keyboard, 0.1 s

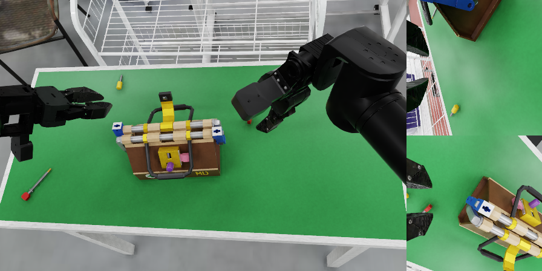R -9 742 377, -41 91 8, -48 -29 83, 34. L -360 748 454, 55 71 44, -69 9 72, 35. Camera 915, -15 90 41, 99 16 0

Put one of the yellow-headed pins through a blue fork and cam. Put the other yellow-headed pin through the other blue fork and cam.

R> d3 f5 w4 i1 q2 l3 L> a2 f6 w7 i1 q4
